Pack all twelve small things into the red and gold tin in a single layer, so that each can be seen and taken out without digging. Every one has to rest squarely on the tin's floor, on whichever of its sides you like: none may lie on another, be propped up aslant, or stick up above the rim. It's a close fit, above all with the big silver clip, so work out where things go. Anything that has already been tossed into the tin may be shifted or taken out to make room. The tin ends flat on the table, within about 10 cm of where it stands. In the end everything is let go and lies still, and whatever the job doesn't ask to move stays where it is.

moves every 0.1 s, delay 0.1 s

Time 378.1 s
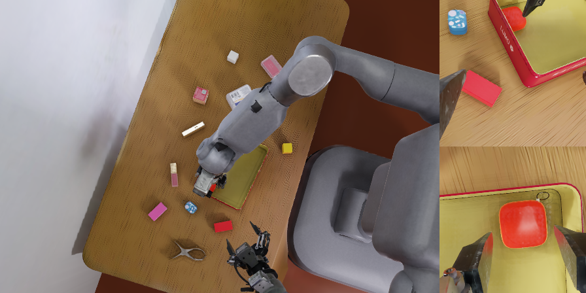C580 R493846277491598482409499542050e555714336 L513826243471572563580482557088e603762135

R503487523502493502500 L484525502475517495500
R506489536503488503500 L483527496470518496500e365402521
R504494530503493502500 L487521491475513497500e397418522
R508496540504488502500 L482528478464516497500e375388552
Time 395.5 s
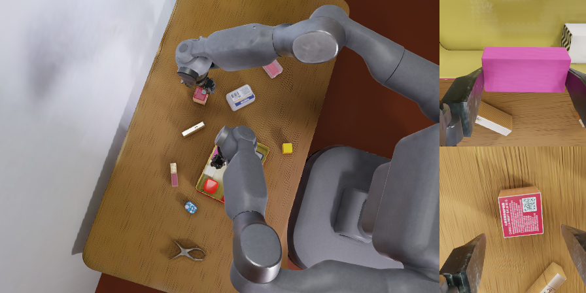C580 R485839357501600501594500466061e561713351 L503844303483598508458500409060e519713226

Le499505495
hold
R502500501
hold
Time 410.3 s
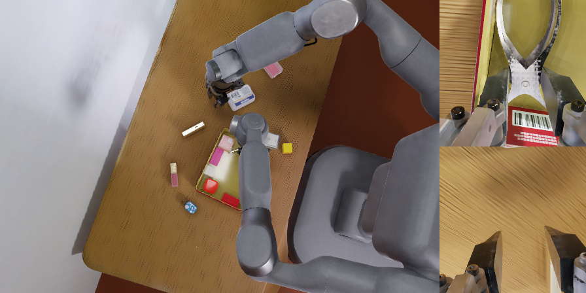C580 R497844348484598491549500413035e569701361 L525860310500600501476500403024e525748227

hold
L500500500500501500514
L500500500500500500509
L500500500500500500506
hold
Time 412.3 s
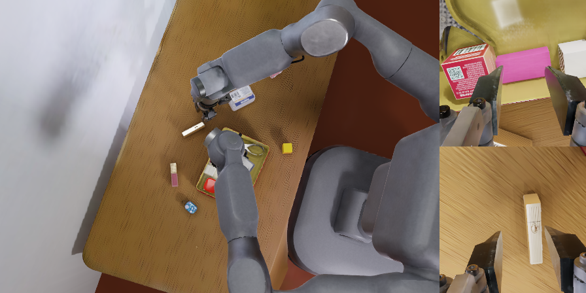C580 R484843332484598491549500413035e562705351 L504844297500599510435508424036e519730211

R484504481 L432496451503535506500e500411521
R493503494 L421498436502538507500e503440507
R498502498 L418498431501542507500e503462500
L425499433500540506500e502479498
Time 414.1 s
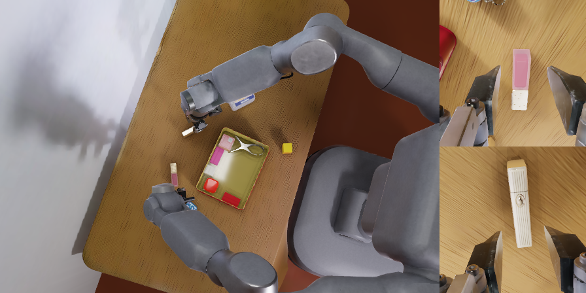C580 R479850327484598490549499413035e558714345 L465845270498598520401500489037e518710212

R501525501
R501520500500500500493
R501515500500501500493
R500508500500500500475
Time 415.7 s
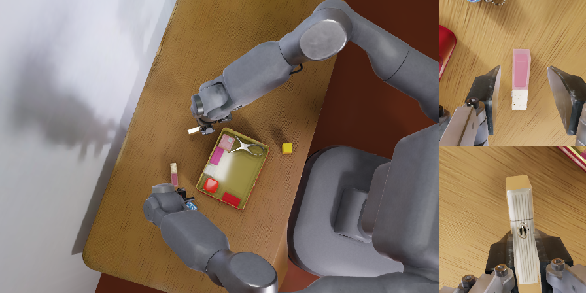C580 R491842322483598496522500403016e563706353 L465845270498598520401500489037e518710212

R559492463499526499490e510485510
R560496464500526499490
R561499465500527500490
R553501468499524501490
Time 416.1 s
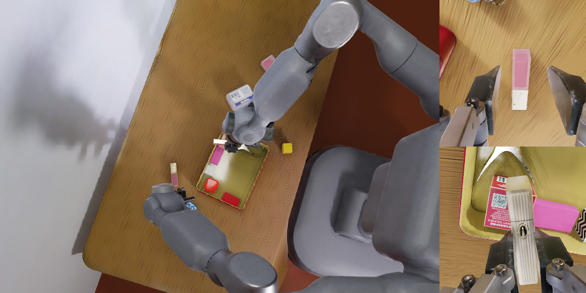C580 R514840309482598504480500402016e565702356 L465845270498598520401500489037e518710212

R548503472499519500490e501517506
R533504482500513500490e501518506
R522505485499508499490
R510503493499503500490
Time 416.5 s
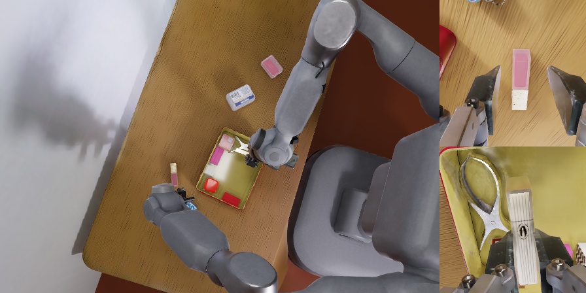C580 R527841301483598507459500409016e566706358 L465845270498598520401500489037e518710212

R503501496
hold
hold
hold
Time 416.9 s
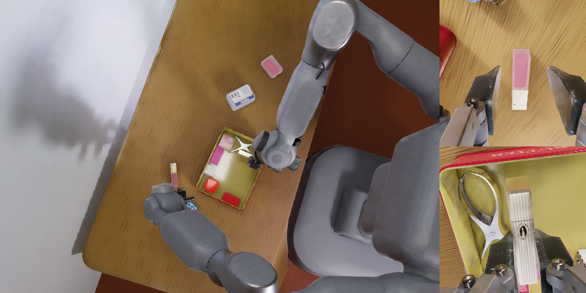C580 R528842300483598507459499409016e565708358 L465845270498598520401500489037e518710212

R500504500
R501509500500501500490
R501515501
R500519500
R500519501e499520502
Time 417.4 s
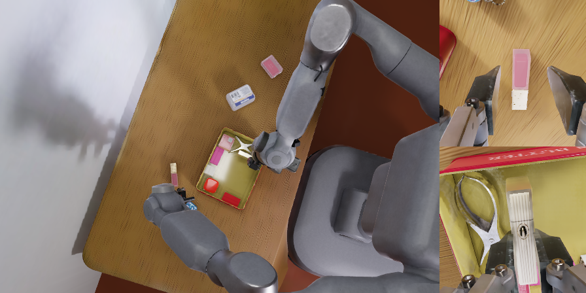C580 R528847300483598507458499409016e565711357 L465845270498598520401500489037e518710212

R501518501e501521503
R502516500
R501514500
R499512500
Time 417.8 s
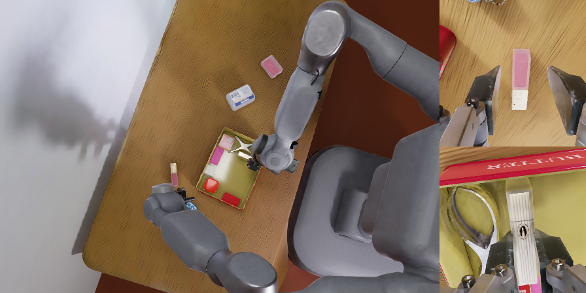C580 R528853300483598507458499409016e564717357 L465845270498598520401500489037e518710212

R500511500
R500509501
R500508501e501510502
R501506503e503508504
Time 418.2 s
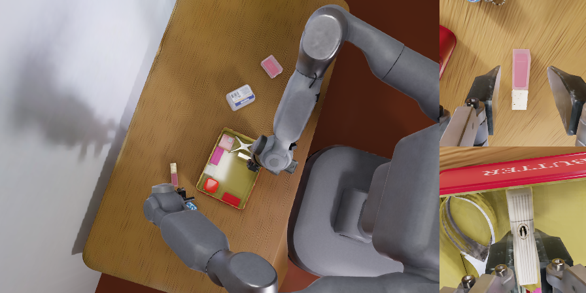C580 R528856300483598507459499409016e564720357 L465845270498598520401500489037e518710212

R503504505
R501501505
R501500503
hold
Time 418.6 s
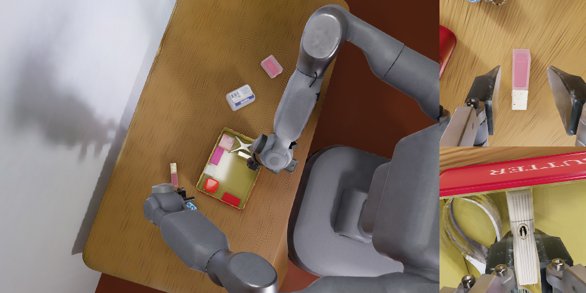C580 R529857301483598507458499409016e565721358 L465845270498598520401500489037e518710212

hold
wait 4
R500500500500500500514
R500500500500500500506
hold
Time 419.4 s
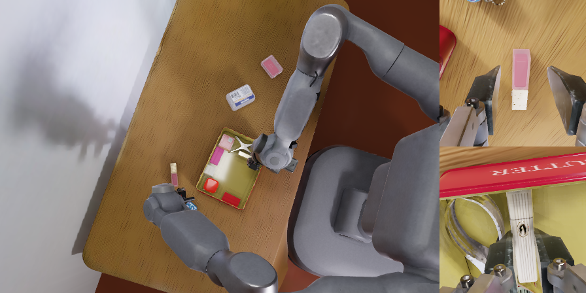C580 R529857301483598507458499409023e565721358 L465845270498598520401500489037e518710212

hold
hold
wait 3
R500496500
R500491500
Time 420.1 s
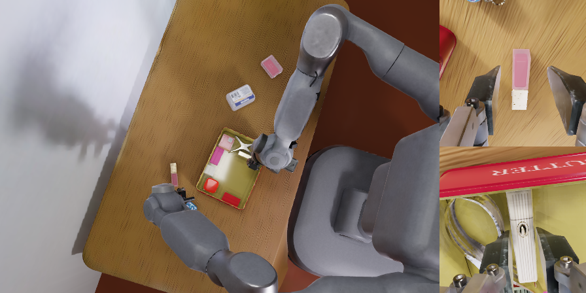C580 R529857301483598507458499409022e565720358 L465845270498598520401500489037e518710212

R501483500
R502478500500499500500
R513474502500494498500
R525472505500489495500
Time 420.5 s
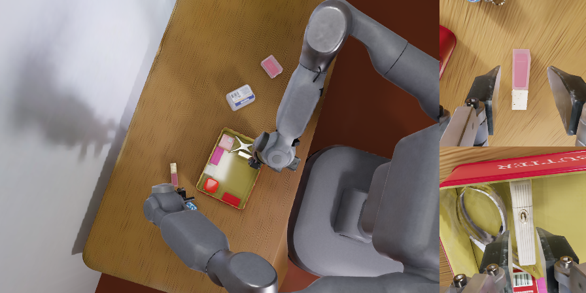C580 R531849302484599506462500408022e567715361 L465845270498598520401500489037e518710212

R543477511499482492528
R556483515499476491528
R559492516499477491520
R555497514498479491506
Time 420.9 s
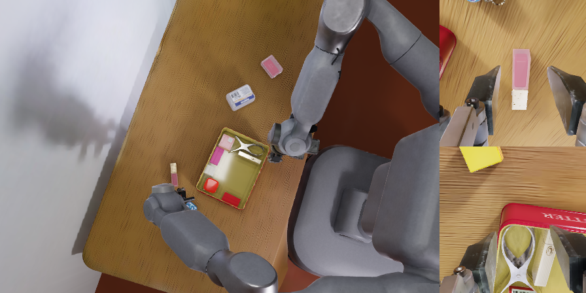C580 R551842306495600502492501400048e573706368 L465845270498598520401500489037e518710212

R538501511498486494500
R524503508499492496500
R511502503500497498500
R504501501
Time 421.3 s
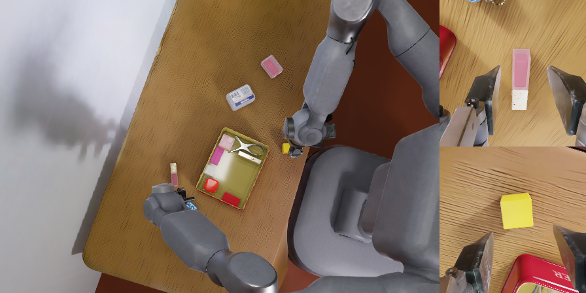C580 R562843310501600499507499400049e577703371 L465845270498598520401500489037e518710212

hold
hold
R500504500
R500509501
R500517502
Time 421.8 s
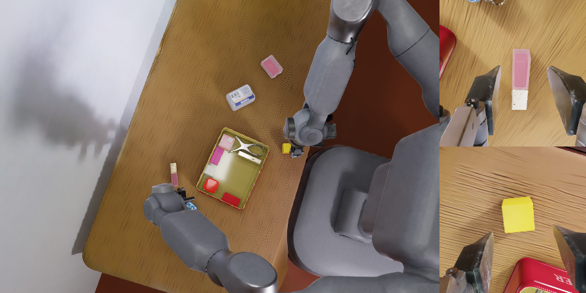C580 R562844310501600499506499400049e577704371 L465845270498598520401500489037e518710212

R500523502
R501523501
R501522501
R501518500500501500494
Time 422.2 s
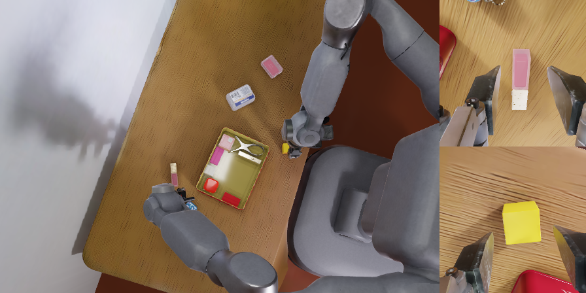C580 R562852310501600499506499400049e575709370 L465845270498598520401500489037e518710212

R501514500500501500494
R501508500500500500475
R500504500500500500477
R500502500500500500484
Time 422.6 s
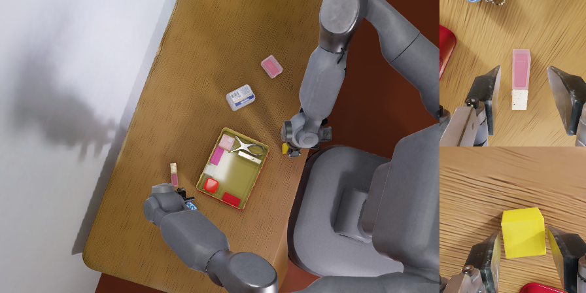C580 R562856310501600499506499400031e574712369 L465845270498598520401500489037e518710212

R499501500500500500492
R499496500500500500492
R499492500500500500492
R498479499
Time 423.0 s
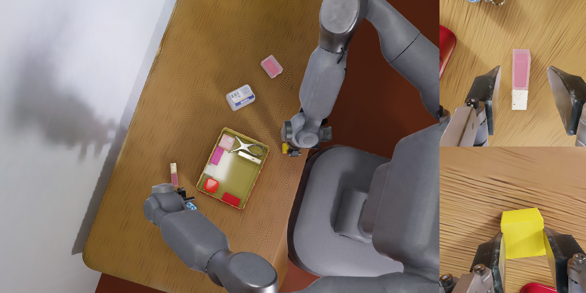C580 R562855310501600499506499400031e574710370 L465845270498598520401500489037e518710212

R497469499
R484467494499503501490
R474470491500505501490
R454476484500509502490
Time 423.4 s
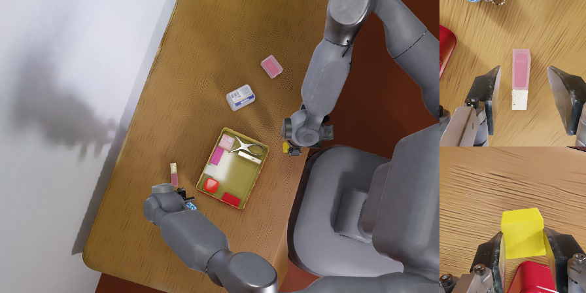C580 R559843309502600499501499400031e575705369 L465845270498598520401500489037e518710212

R440481478500512502490
R429488475500514502490
R426493473500515502490
R426499473500515501490
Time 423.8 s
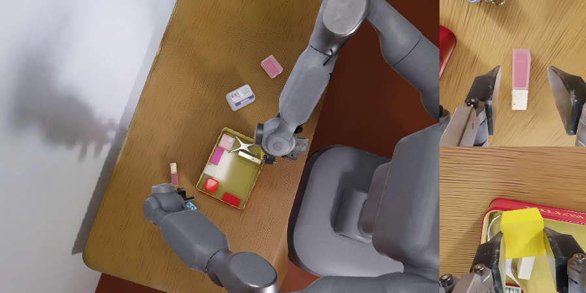C580 R535838299501600499481499402031e568705360 L465845270498598520401500489037e518710212

R427501472500515501490
R435503476500513501490e479530470
R445504479500511501490e484532474
R464506484499509500490
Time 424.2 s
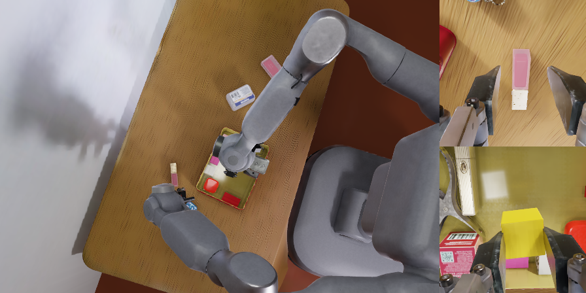C580 R510838290501600500463500407031e560712348 L465845270498598520401500489037e518710212

R477505488499505501490
R489503495
R497502497e500508500
R500501498e501507502
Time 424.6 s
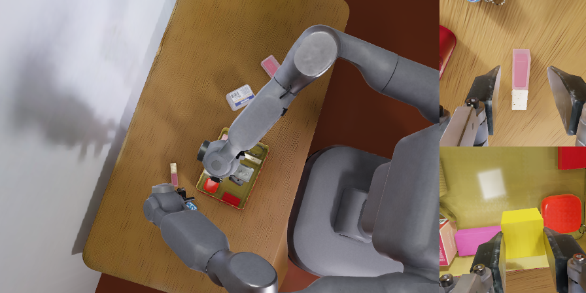C580 R504839287500600499459499409031e557717344 L465845270498598520401500489038e518710212

hold
hold
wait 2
R500505501
R500509502500501500490
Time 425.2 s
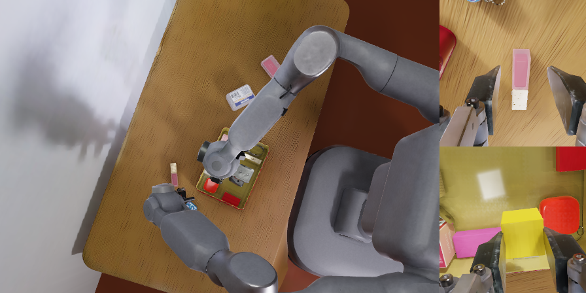C580 R504840287500600499459499409031e557719344 L465845270498598520401500489038e518710212

R500515501
R500519501
R501519499e500519498
R501518499e501519498
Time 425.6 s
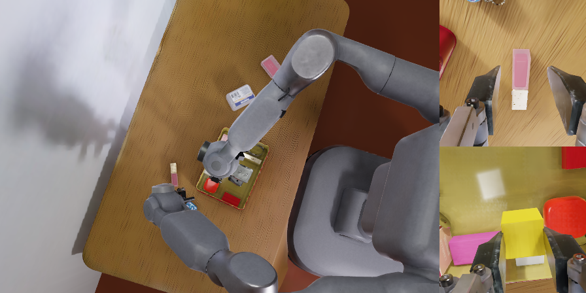C580 R504846288499600500459499409031e557723344 L465845270498598520401500489038e518710212

R501516497
R500514499
R501512498
R501511499
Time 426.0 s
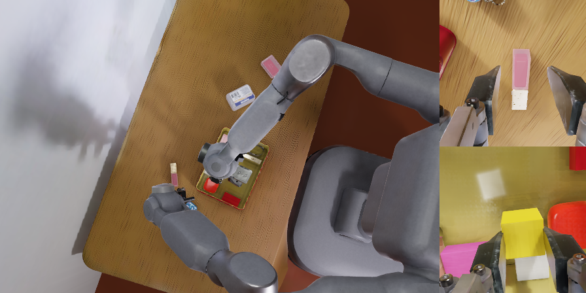C580 R504852288500600499458499409031e557728343 L465845270498598520401500489038e518710212

R501510499
R500508499
R498506497
R496503495
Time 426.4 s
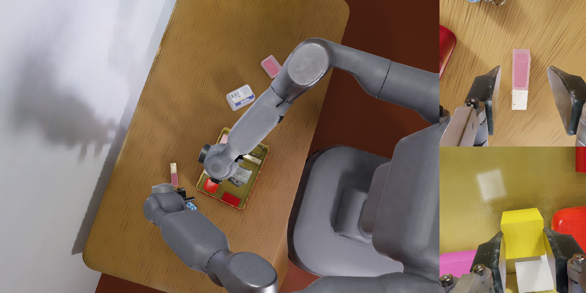C580 R504855288500600499458499409031e557730342 L465845270498598520401500489038e518710212

R497502495
R499501497
hold
hold
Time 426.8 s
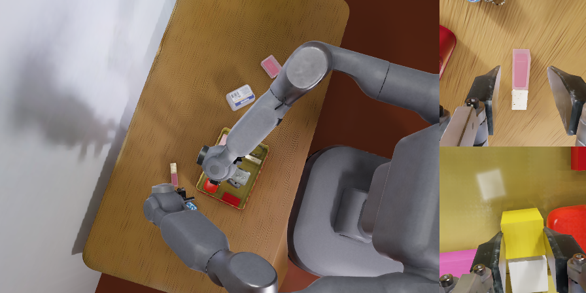C580 R503855287500600499458499409031e557730341 L465845270498598520401500489038e518710213

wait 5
R500500500500500500514 L500499505
R500500500500500500506 L499498510
L499498521
L498500528
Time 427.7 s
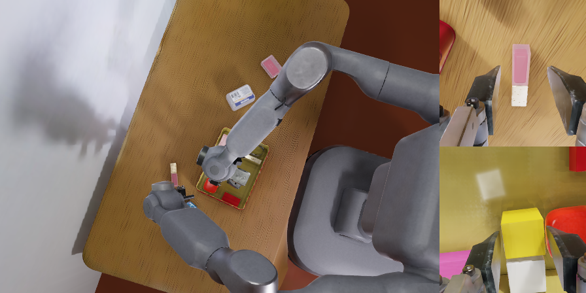C580 R503855286500600499458499409037e557730340 L464844274498598519401500489038e518711215

R500495500 L499501524
R500491500 L498501516e500512506
R500483502 L498501506e499510499
R500477504 L500500504
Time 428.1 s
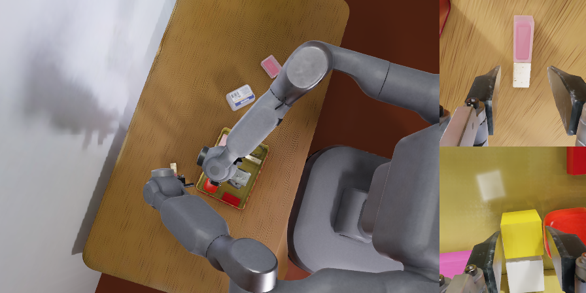C580 R504852286501600499459499409037e557728342 L464845281498598520401500489038e518713219

R504476514500502500500
R509478524500504500500
R518483543500507500532
R525485554500508500532
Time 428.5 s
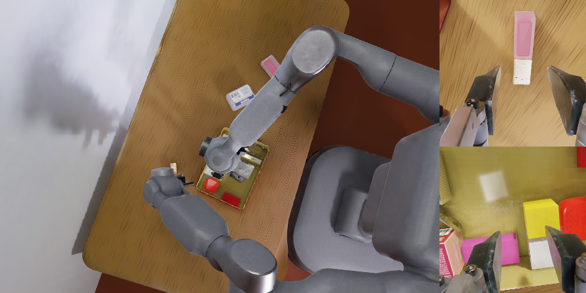C580 R507844295500600498454499411044e562722352 L464844281498598520401500489038e518714218

R531490564501509500524
R533494567500509500507
R535497569500510500500 Le499505496
R534498570500510500500 Le499506496
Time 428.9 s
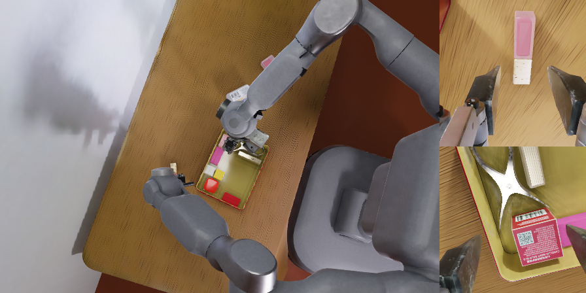C580 R520842321500600499442499418068e576717371 L464844280498598519401500489038e518714218

R534498568500510500500
R534498569500511500500
R534499568500510500500
R534500568500510500500
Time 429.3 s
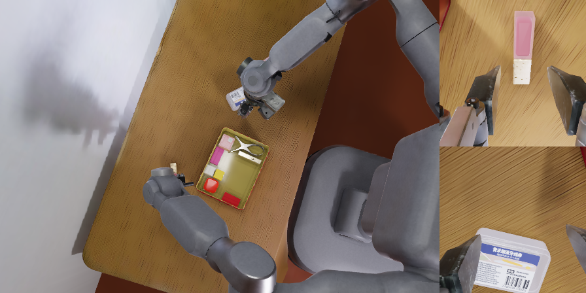C580 R533842348500600498432499427068e596714386 L464844281498598520401500489038e518715217

R534501568500511500500
R534502568501511500500
R529502560501509500500
R524502552500508500500
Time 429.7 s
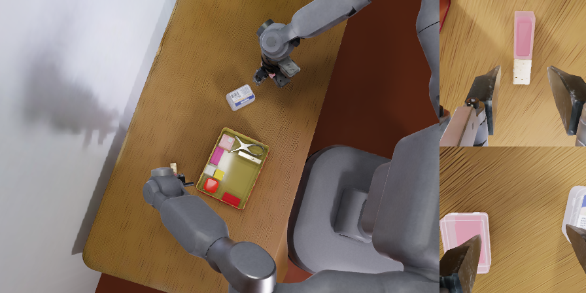C580 R546843373501600499423500436068e613713394 L464844281498598520401500489038e518715217

R515501536500506501500
R510501525501505501500
R504500510
R501499505
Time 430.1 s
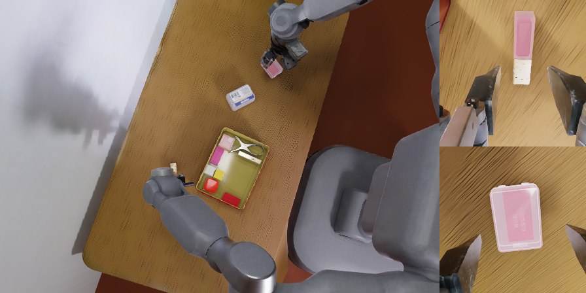C580 R551844383500600499419499441068e621713396 L464844281498598520401500489038e518715217

R499499502
R499499502
R500499502
hold
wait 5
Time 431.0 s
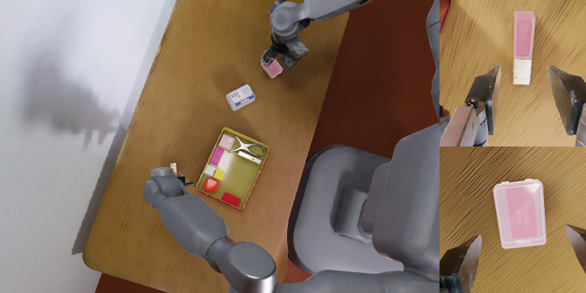C580 R551844384500600499419499442068e622713396 L464844281498598520401500489038e518716218

hold
L499506505
L498511509
L498520512
L497526511
L498529506
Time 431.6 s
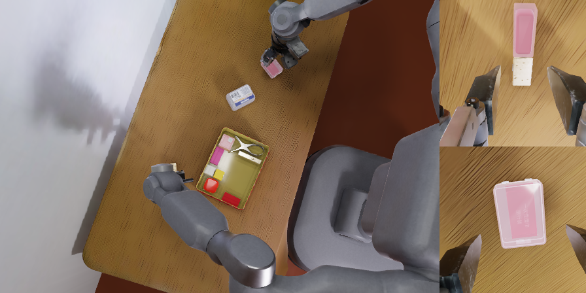C580 R551844384500600499419499441068e622713396 L463852285498598520401500489038e519722222

L498528501
L498520498500500500494
L499514498499500500494e502518500
L498506500500500500475e501512497
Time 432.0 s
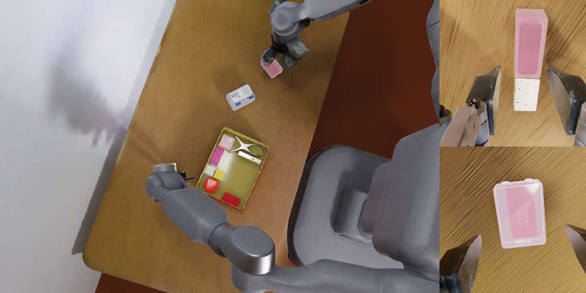C580 R551844384500600499419499441068e622713396 L463860285498598518401500490034e520730225

L500502503501499499478
L498500500500500500484
L499499500500500501492
L501495501500500500492
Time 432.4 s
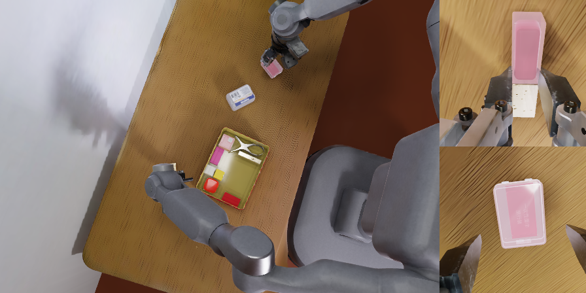C580 R551844384500600499419499441068e622713396 L463861285498598519401500489019e520732224

L501491501500500500492
L502477500501501500490
L505467499501502500490e494474480
L516464498500506500490e495468475
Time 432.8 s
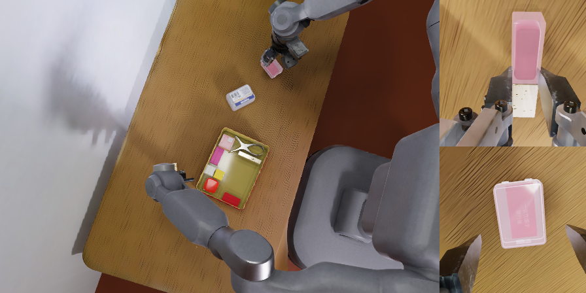C580 R551844384500600499419499441068e622713396 L463853284498598519400500490019e519726220

L530468499500510500490
L548477495500516499490
L558483491500520499490
L564492488500521499490
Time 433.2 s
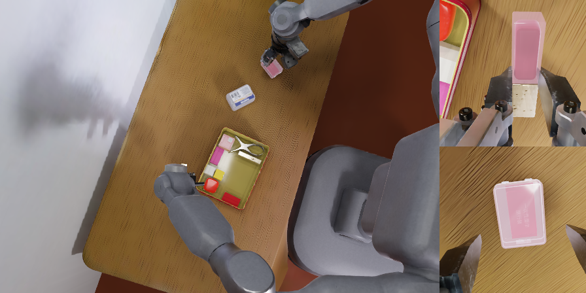C580 R551844384500600499419499441068e622713396 L478843281501598519400500510019e518713210

L567496487500521499490
L560500488500518499490
L551502490500516499490
L534503493500511499490
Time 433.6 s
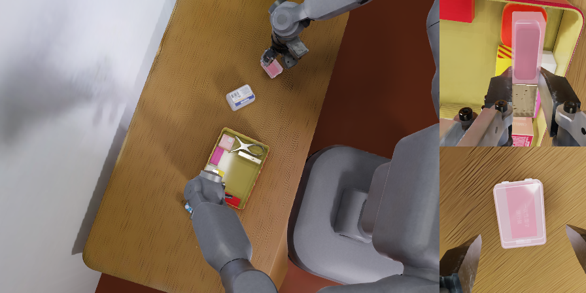C580 R551844384500600499419499441068e622713396 L500843277506598518406500535019e519706204

L522504495500507499490
L509502497
L504500498
hold
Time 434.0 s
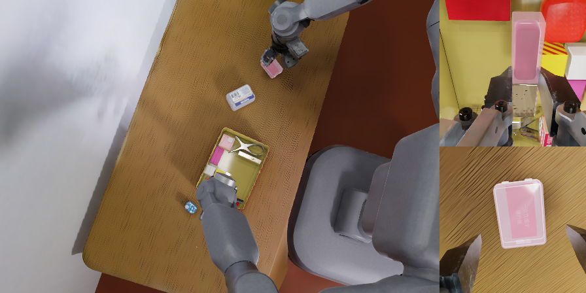C580 R551844384500600499419499441068e622713396 L506844276509598517409501541019e519704203

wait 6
L499501500
L498502500
L498505500
L499508500
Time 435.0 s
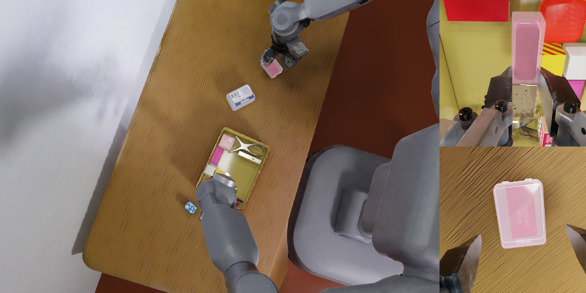C580 R551844384500600499419499441068e622713396 L505844276508598518409500541019e519705203

L500512500
L500514500
L501514499
L500513500
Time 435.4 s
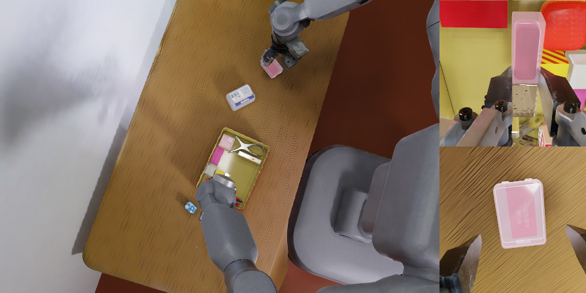C580 R551844384500600499419499441068e622713396 L505849275508598518409500541019e518708204

L500512500
L500511500e499512498
L500510500e499512498
L500509501
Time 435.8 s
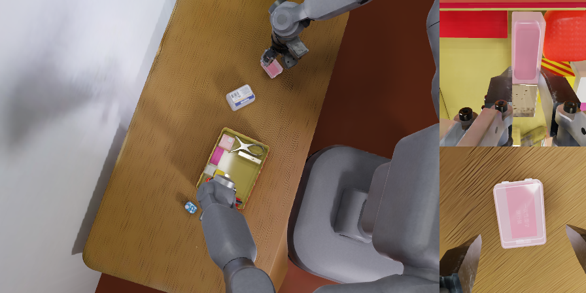C580 R551844384500600499419499441068e622713396 L505853275508598517409500541019e518712204

L500509501
L500509502
L501509502
L500509501
